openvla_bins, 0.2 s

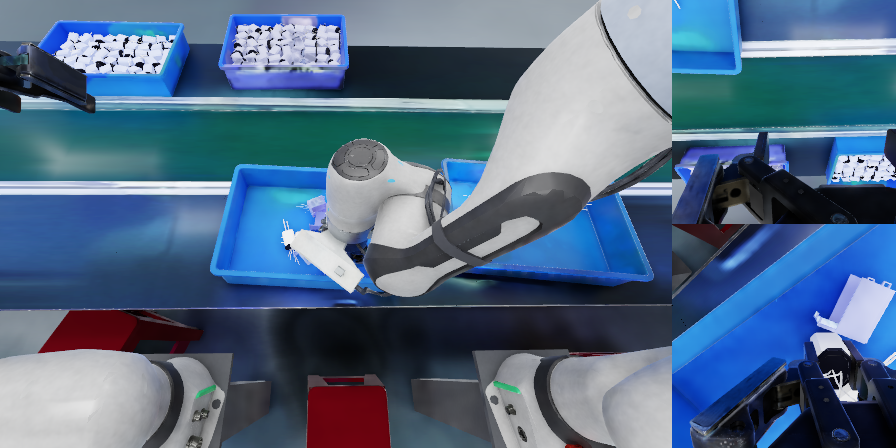R 23 74 669, -3 46 89, -80 -55 26, 25. L -356 -151 373, -4 2 100, -100 0 -4, 88. Camera 655, 2 -46 -89

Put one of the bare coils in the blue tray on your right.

129 122 117 128 128 128 0 128 128 128 128 128 128 254
